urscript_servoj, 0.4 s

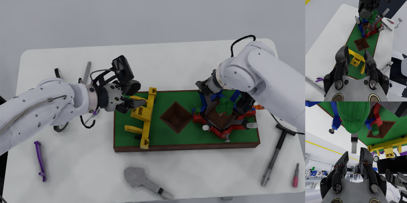R joints -22 -59 20 -80 159 1 -72, 541 -118 185, 26 22 -94, -72 70 -3, 30. L joints -21 -59 63 -84 -2 -33 23, 502 86 220, 23 -85 -48, -94 -31 10, 41. Camera 139 72 1019, 39 -2 -92, -6 -100 0
servoj([-0.3895, -1.0249, 0.3455, -1.3967, 2.7695, 0.0225, -1.2603]) # right
rq_move(186) # right
servoj([-0.3751, -1.0264, 1.1069, -1.4627, -0.0381, -0.5730, 0.3994]) # left
rq_move(159) # left

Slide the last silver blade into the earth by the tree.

servoj([-0.3800, -0.9335, 0.3009, -1.6055, 2.6190, 0.0671, -1.1913]) # right
rq_move(182) # right
servoj([-0.4751, -0.9889, 1.1494, -1.7319, -0.3446, -0.3458, 0.2153]) # left
